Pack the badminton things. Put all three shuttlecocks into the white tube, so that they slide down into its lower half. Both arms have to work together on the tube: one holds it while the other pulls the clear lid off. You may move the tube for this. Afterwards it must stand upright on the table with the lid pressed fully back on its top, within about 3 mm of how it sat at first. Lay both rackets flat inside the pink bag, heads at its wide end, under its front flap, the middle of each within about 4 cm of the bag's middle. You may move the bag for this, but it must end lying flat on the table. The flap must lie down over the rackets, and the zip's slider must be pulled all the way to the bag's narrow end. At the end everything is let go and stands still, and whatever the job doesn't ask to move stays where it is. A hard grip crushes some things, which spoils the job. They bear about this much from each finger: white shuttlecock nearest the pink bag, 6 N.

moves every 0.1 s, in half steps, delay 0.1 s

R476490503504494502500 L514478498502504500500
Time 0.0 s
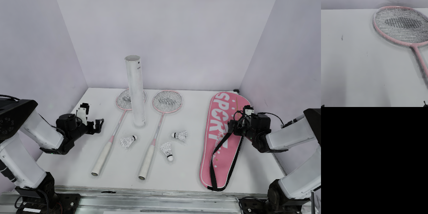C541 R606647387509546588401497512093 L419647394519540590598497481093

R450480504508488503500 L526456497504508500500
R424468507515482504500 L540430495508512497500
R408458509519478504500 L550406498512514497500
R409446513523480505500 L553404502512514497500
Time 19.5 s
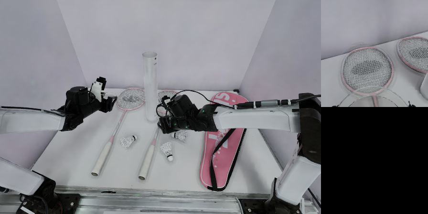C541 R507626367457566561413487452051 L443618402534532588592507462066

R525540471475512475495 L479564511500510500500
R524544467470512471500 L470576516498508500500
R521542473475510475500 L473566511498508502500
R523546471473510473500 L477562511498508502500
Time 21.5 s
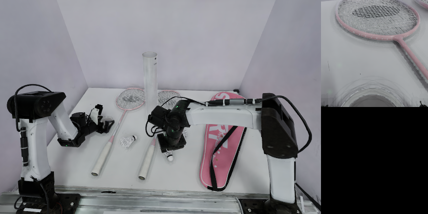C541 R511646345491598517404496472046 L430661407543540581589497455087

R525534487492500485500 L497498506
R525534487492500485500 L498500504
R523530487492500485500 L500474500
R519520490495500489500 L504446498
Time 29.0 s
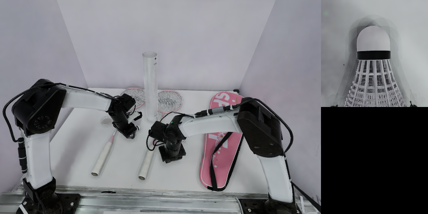C541 R515664343498599513404502472025 L464663378513598513572500431067

R494490503 L500498500500500500495
R494490501 L500498500500500500495
R494490501 L500498500500498500495
R494492501 L500498500500500500495
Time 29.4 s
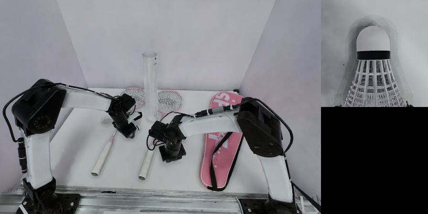C541 R515664344498599513404502472023 L464663378513598513572500431060

R494492501
R496492500
R498496498
R502498498
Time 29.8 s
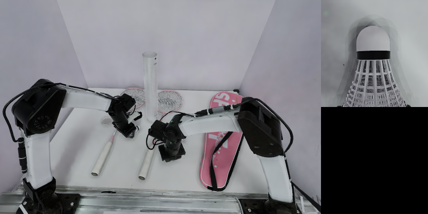C541 R514663344498599513404501472023 L464663378513598513572500431057

hold
R500470498 L502498496500490500500
R502444498 L503496492500482500500
R497416508507498505500 L505494487500472500500
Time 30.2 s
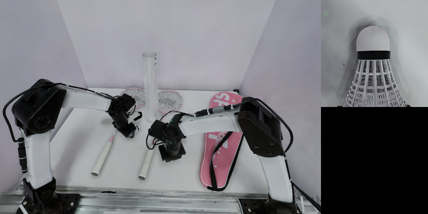C541 R514662344499599512404502472023 L464663378513598513573500432057

R496398519513496510500 L504492485500464500500
R497390527520494514500 L506490481502462502500
R497392539528492515500 L506486479502458502500
R498398551534492516500 L505482477502456502500
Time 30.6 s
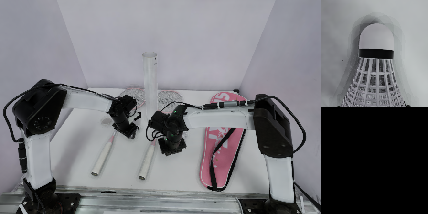C541 R512649345493598516405498470023 L465663377512598513581498442057

R498414553534494514500 L502480482504458502500
R495414559538494516500 L500476482504456502500
R490410566540494517500 L500474482504456502500
R484410564541492519500 L498474482504458502500
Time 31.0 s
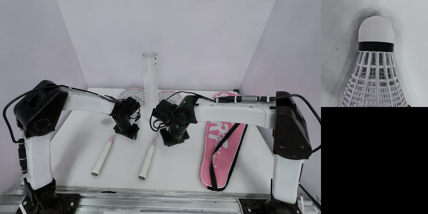C541 R513638350486595527406496465023 L467663374509599514590498457057

R482402569543492523500 L500474482504456502500
R480396571545492525500 L500472482506456501500
R480398569545494525500 L500472484506458501500
R478396569545494525500 L502470486508456501500
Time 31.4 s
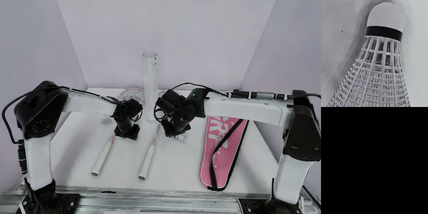C541 R512625358476588541409494459023 L467663371505599514597499475057

R478394569545494525500 L503470488508456501500
R478398567543494525500 L503470490508458503500
R478390569546494527500 L503470492508456501500
R478380571548494529500 L505472493508456501500
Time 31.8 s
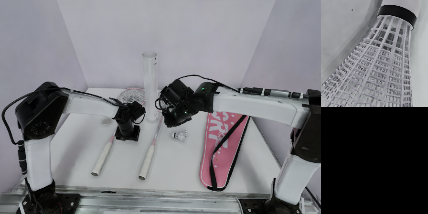C541 R510616364467579551411493454023 L467663368501599514600501493057

R478382567548494529500 L507472495510458501500
R478378567548494529500 L509476495510456501500
R478374567548494530500 L509482493508456503500
R479378563546494529500 L507484493508458503500
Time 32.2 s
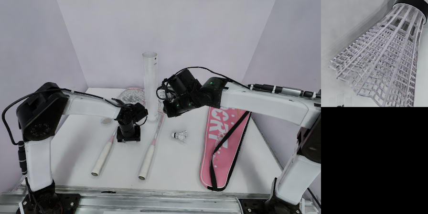C541 R509606370459569560414493450023 L468662367499599515600500508057

R479370563548494530500 L505490493506456503500
R479362561548492532500 L503498490507456505500
R479364557546492533500 L501500490505458507500
R478360555548492534500 L501500488505458507500
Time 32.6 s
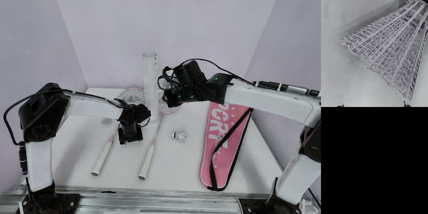C541 R508596378453556568416495446023 L470661365497599515596499526057

R478356553548490534500 L503498490505456507500
R477362547546490533500 L501498490507458507500
R480354549548488534500 L501500488507458507500
R478354549548488534500 L500500486505458507500
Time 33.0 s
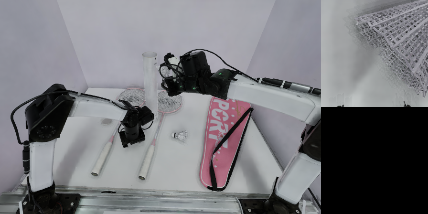C541 R506581386445538575418497442023 L471662363493599514589500545057

R479368547546488533500 L501498488505460507500
R476372549546488531500 L499498492505464507500
R472380552546486531500 L497498490505466507500
R470396552542486527500 L495496491505472507500
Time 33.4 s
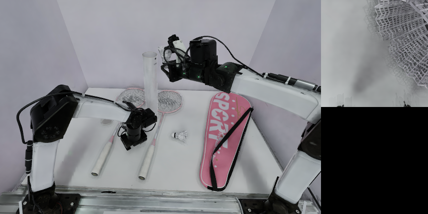C541 R506565392439518577421498438023 L471663361491599512581500559057

R459412559535488524500 L497496494507480507500
R447424563531490520500 L496494498507488507500
R436428568528490519500 L496494500507492507500
R432454571522492513500 L494494503505494509529
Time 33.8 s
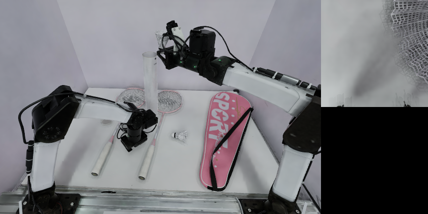C541 R500555402435504576424500435023 L471663360490599512576500565057

R432474573515494510500 L494494503505496509529
R448490555511496507500 L496494502505498507518
R466520536504498503500 L496496500503500506500
R480542519 L496498500
